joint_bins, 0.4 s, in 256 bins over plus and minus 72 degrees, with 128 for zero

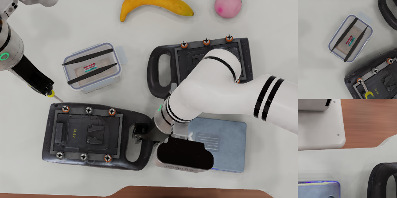R joints 63 117 -137 -56 -105 -60 56, 258 65 43, -13 35 -93, 9 93 34, 34. L joints -57 -67 113 93 94 105 160, 315 233 263, -2 2 -100, -55 -83 0, 19. Camera 139 9 800, 27 7 -96, 2 -100 -7

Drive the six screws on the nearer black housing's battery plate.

128 128 128 128 128 128 128 0 128 124 131 126 132 127 118 0
